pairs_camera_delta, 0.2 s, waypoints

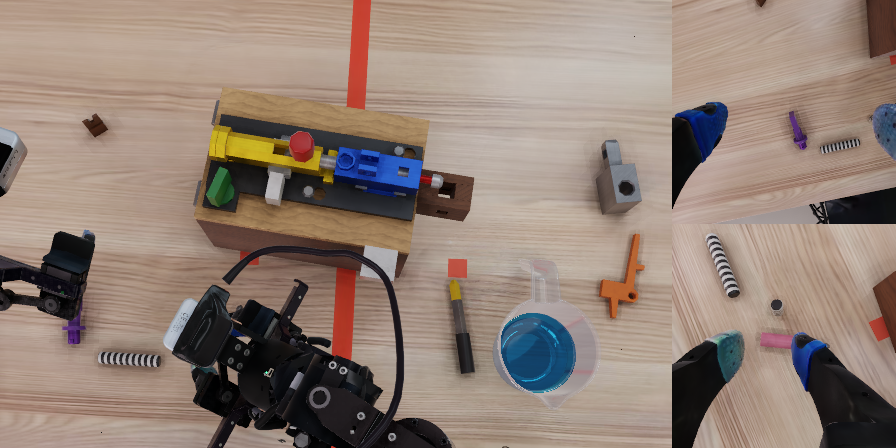R -119 116 759, -59 -11 80, 46 -85 23, 31. L -251 1 656, 13 -25 96, 95 31 -5, 94. Camera 819, 0 -24 -97

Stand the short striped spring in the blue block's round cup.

R: position x=-1 y=-1 z=+0 rotation rx=+0.4 ry=-0.1 rz=-0.3 grip=+1 | L: position x=+0 y=+0 z=+0 grip=+1
